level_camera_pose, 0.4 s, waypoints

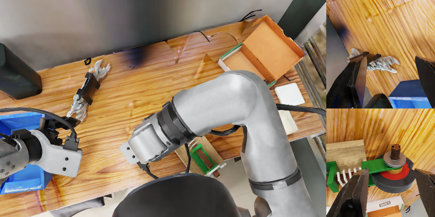R 1 609 151, 8 94 33, -57 -23 79, 52. L -191 553 124, 39 82 41, -29 53 -79, 55. Camera 698, 0 95 31, 100 0 0
R500652288508594533443477579052 L452638281539582541471553421055

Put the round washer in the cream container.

R500663293506594534444475579052 L452638281539582541471553421056
